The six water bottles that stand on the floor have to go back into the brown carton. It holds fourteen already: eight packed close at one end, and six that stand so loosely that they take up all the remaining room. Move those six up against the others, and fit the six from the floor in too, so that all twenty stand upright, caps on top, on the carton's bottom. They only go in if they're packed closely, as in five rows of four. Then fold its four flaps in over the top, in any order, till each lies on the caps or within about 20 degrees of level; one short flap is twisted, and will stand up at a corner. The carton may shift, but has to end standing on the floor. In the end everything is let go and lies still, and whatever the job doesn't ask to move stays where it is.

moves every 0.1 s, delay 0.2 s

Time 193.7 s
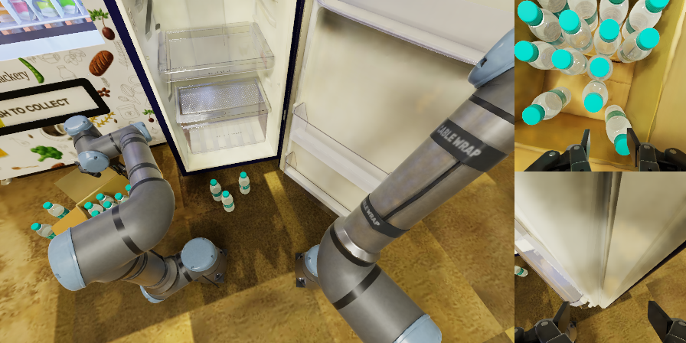C558 R612594327502588548600502493088 L351720382501600500409500542046

L499512520500473500500
L499507511500485500500
L499504506500493500500
L500502503500496500500
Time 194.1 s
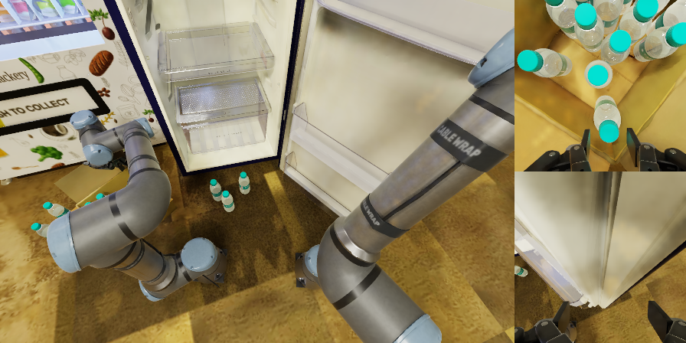C558 R612594327502588548600502493088 L350724390501600500400501507046

L500501502
hold
hold
hold
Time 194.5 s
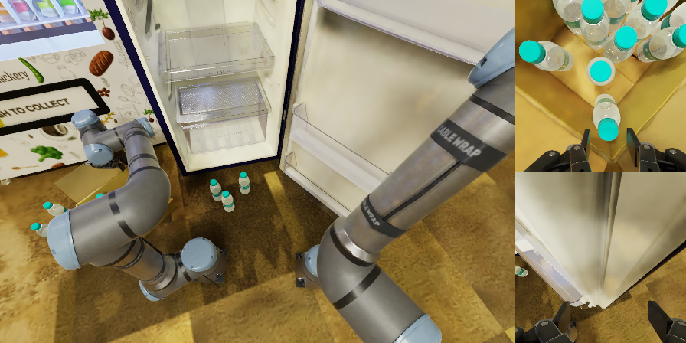C558 R612594327502588548600502493088 L350724391501600500400501502046

hold
hold
L499511500500501500492
L499521500500501500492
L499528500500501500492
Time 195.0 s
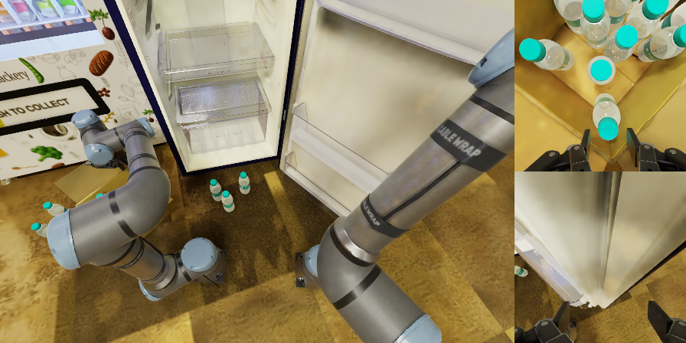C558 R612594327502588548600502493088 L350724391501600500400501501046

L499532499
L500528499
L500523499
L500516499
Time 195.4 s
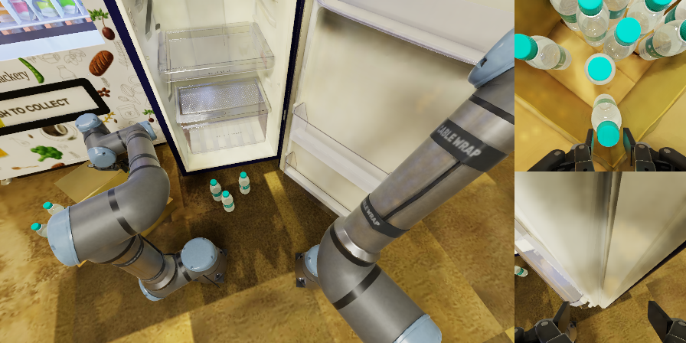C558 R612594327502588548600502493088 L350730391500600500400500502038

L500510499
L500506499499500500482
L500503499499500500482
L500502499500500500482
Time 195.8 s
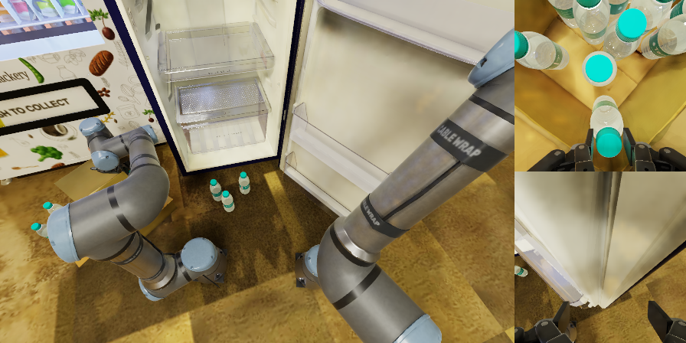C558 R612594327502588548600502493088 L350734391500600500400500503038

hold
L500500499500500500491
L500500498500500500491
L501500498500500500491
